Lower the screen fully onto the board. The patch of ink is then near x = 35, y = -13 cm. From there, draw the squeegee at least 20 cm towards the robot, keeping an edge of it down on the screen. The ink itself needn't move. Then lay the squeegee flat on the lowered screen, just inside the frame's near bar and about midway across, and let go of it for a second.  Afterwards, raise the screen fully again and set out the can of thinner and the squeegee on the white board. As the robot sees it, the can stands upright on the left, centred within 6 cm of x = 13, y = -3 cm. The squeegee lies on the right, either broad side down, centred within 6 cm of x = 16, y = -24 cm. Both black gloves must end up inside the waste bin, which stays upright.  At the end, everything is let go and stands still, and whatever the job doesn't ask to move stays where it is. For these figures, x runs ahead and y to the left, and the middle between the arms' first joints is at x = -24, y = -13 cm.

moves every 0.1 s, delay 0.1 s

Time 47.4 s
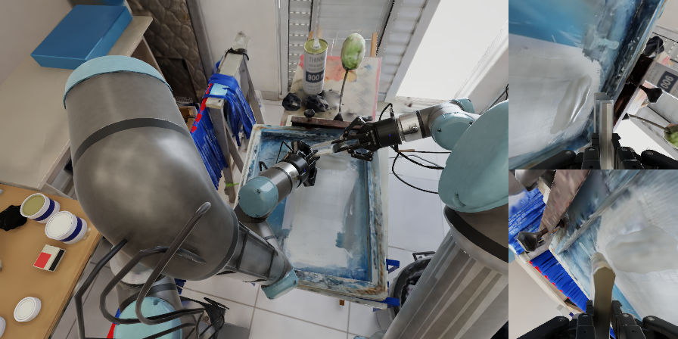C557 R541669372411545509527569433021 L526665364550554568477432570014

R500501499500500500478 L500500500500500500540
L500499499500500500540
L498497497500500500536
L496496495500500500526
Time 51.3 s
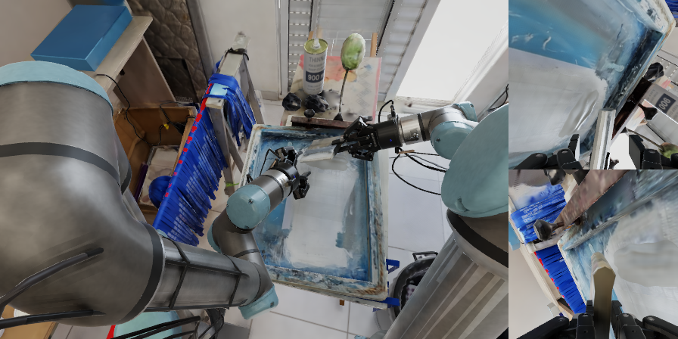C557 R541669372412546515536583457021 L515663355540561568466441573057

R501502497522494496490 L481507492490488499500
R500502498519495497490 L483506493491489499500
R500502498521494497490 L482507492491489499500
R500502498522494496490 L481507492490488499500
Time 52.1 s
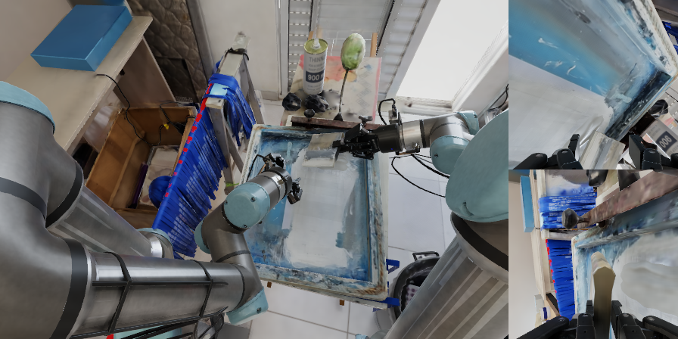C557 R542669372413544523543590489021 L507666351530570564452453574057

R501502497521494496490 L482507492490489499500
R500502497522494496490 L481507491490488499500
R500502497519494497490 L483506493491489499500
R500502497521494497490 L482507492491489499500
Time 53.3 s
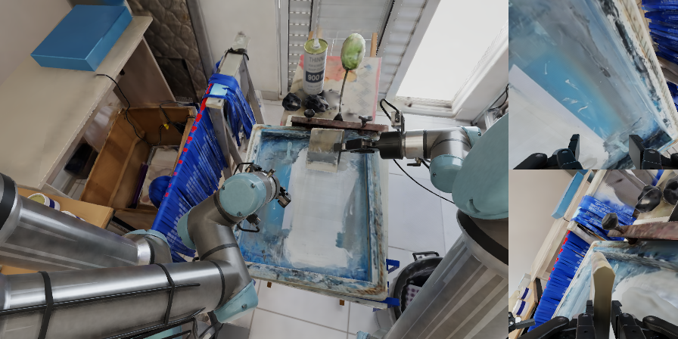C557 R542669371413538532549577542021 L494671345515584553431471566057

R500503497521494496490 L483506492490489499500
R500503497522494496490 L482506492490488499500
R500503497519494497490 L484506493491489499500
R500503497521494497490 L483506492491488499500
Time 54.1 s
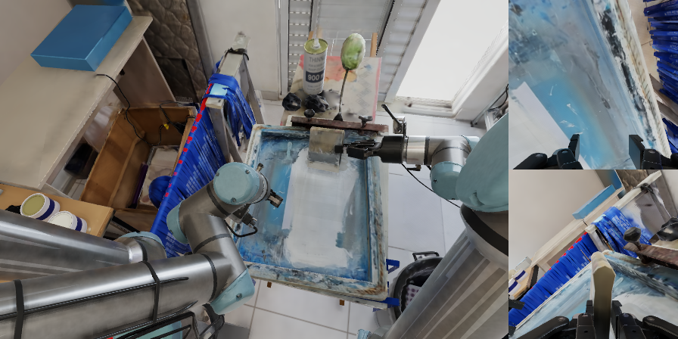C557 R543669371412531536547554570021 L486674341508591541419482555057

R500502497519495497490 L484505492491489499500
R500501497521494496490 L483506492491489499500
R500501497522494496490 L482506492490488499500
R500501497519495497490 L484506493491489499500
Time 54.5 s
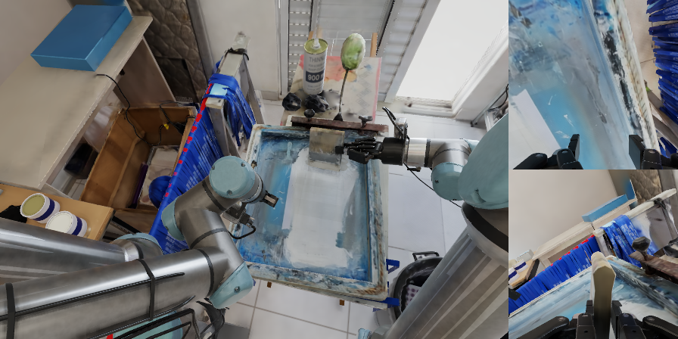C557 R543669371411527536545537582021 L481676339504594533413487548057

R500501497521494497490 L483506492490489499500
R500501497522494497490 L482506491490488498500
R500501498519495497490 L484505492491489499500
R501501499521494496490 L483506492491489498500
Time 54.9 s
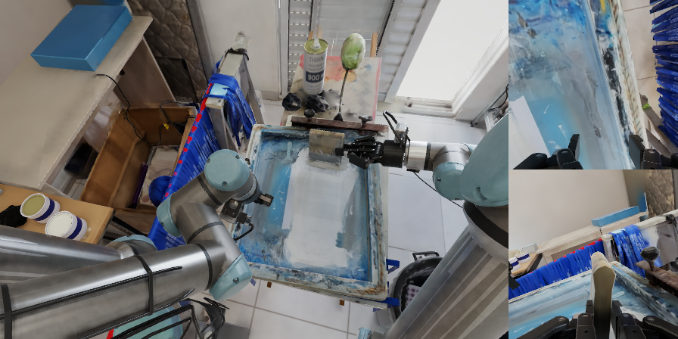C557 R543669370410523536541521589021 L477677336503597526409492540057

R501502499522494496490 L483506491490488499500
R501502499520495496490 L485505493491489499500
R502502499521495496490 L484506492491489499500
R502502499521495496490 L483506492491488499500
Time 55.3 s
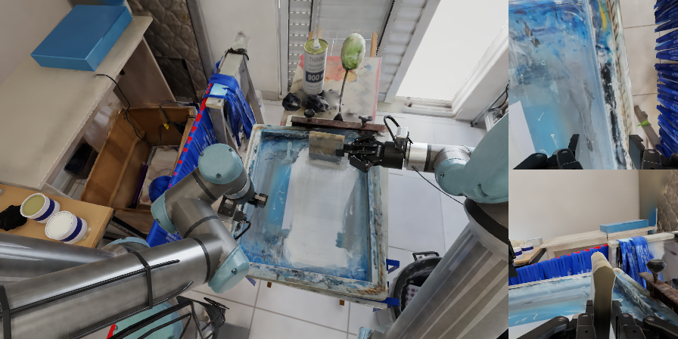C557 R543669369409520536537504593021 L473678334501598519405495532057

R502503499520495497490 L484506492491489499500
R501503499520494497490 L484507492491490499500
R501504499520494497490 L486507493492490499500
R501504499519495497490 L487507494492491499500
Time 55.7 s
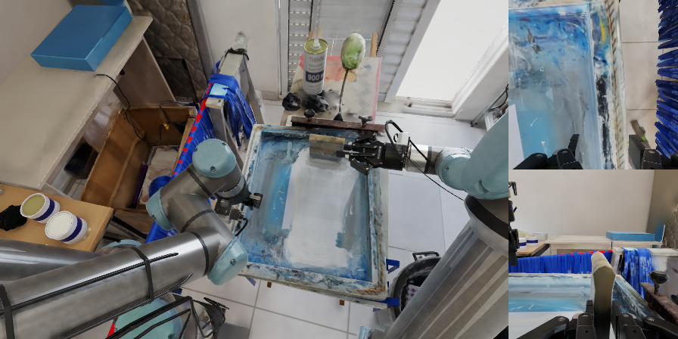C557 R543670369408516535533487594021 L469680332501599512403498524057

R501503500514496497490 L490506495494493499500
R501504500514497497490 L493507497496495499500
R501504500513497498490 L495508497497496500500
R501505500513497498490 L496510498498497500500
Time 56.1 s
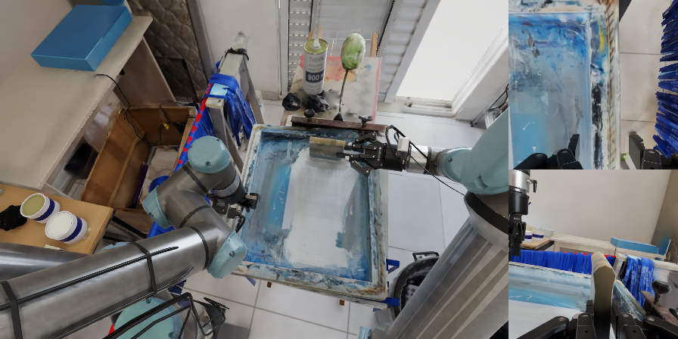C557 R544670369407515534530476592021 L467681332501600508402500519057

R501504500511497498490 L497509498
R501505500508498499490 L498509499
R501505500505498499490 L499509500
R500506499503499499490 L499509500
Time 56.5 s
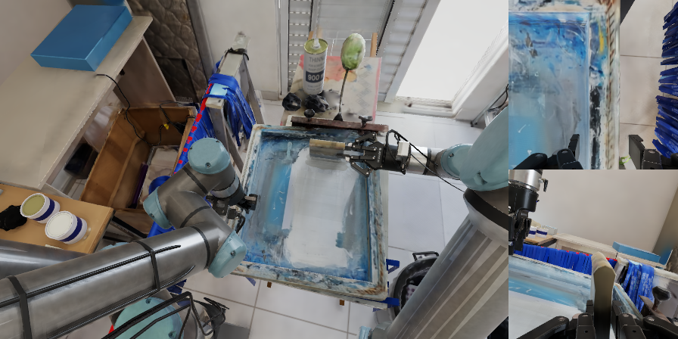C557 R544671369406513533527467591021 L466683331501600507402500518057

R500506499 L500508500
R500506499 L500508500
R500506499 L500507500
R500506499 L500506500
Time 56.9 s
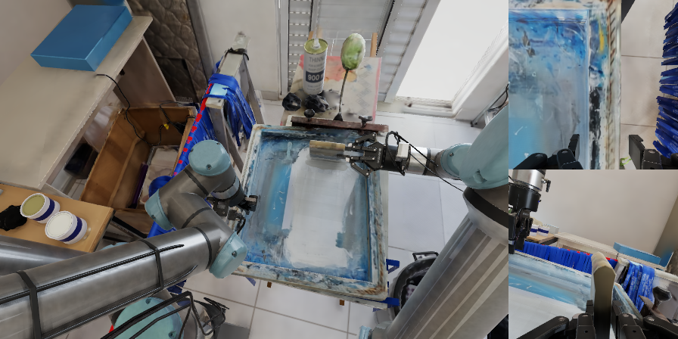C557 R544672369406513533527466590021 L466685331501600507402500518057

R500505499 L500506500
R499505499 L500505500
R499504498 L500505500
R499504498 L500505500
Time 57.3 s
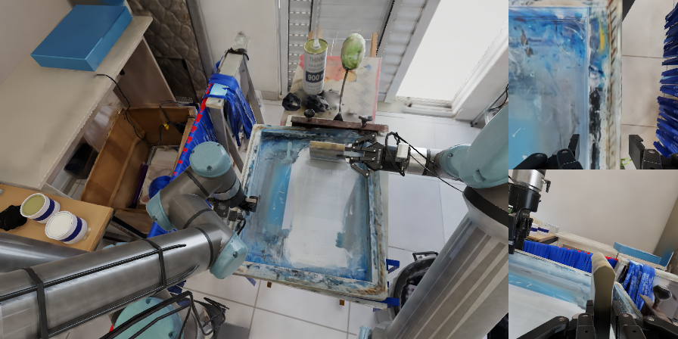C557 R544672369406513533526466590021 L466686331501600507402500518057

R499503498 L500505500
R499504498 L500505500
R499504498 L500505500
R499504498 L500505500
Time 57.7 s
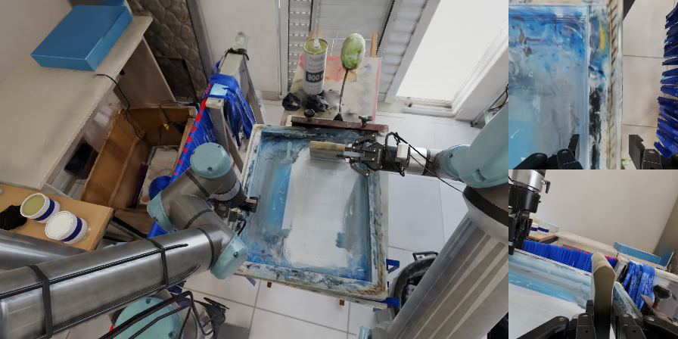C557 R544673369406513533526465590021 L466687331501600507402500518057

R499503498 L500505500
R499504498 L500504500
R500504499 L500503500
R499504499
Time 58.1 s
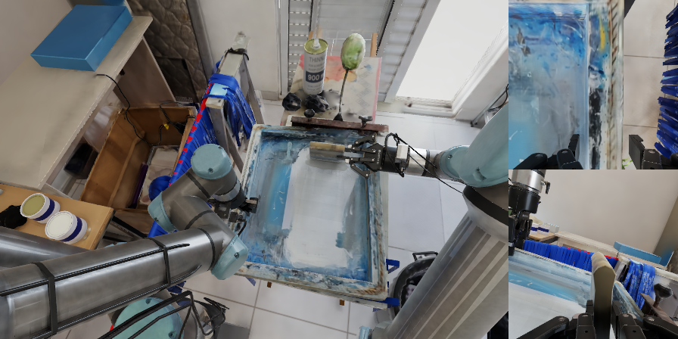C557 R544674369406513533527466590021 L466688331501600507402500518057

R499503499
R499502500
R499502500
hold
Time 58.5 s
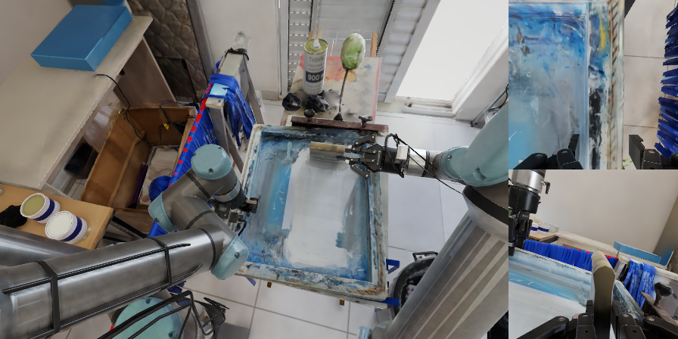C557 R544674369406513533527466590021 L466689331501600507402500518057

hold
hold
hold
hold
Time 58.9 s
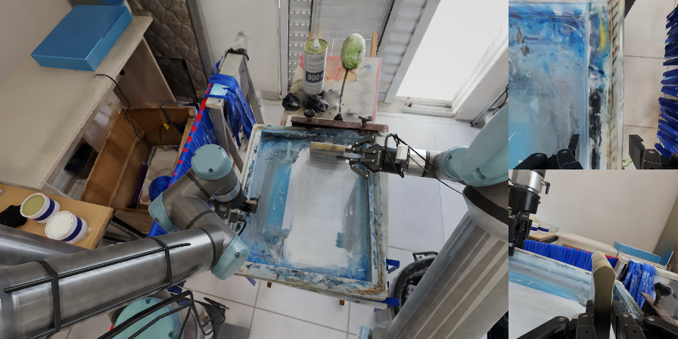C557 R544674369406513533527466590021 L466689331501600507402500518057

R499502499
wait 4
R499502497
R498502495
R497502491
R496502488
R495502486
R495501484
R495500483
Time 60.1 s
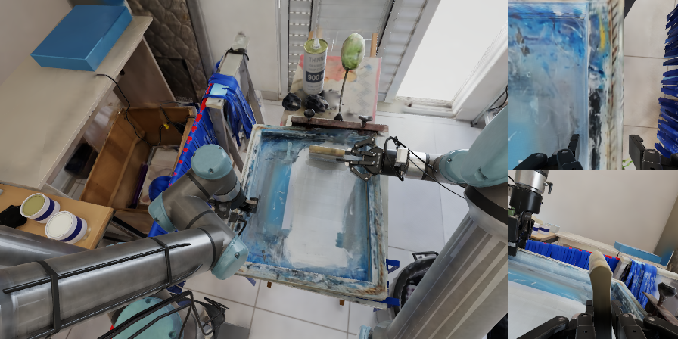C557 R543674366406513533527466590022 L466689331501600507402500518057

R495500482
R495500482
R495500481
R495500481
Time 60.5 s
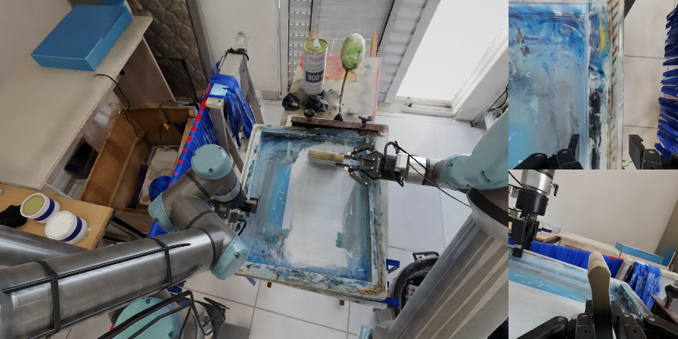C557 R542675362406513533527466590023 L466689331501600507402500518057

R494500481
R494499481
R494499481
R494499481
